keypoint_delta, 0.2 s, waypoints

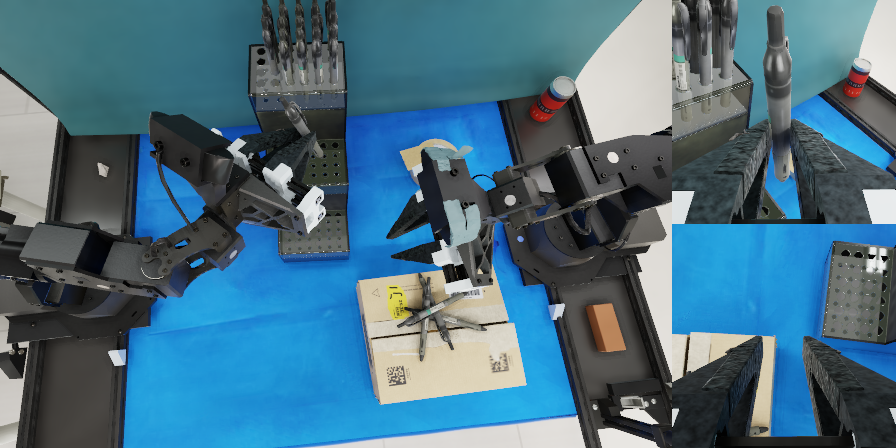R 78 456 110, -69 71 -13, -18 1 98, 22. L -37 376 219, 58 17 79, 81 -16 -56, 8. Camera 779, 0 96 29, 100 0 0

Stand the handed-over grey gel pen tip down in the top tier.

R504521483530523494524523502 L481485533487524503500519493
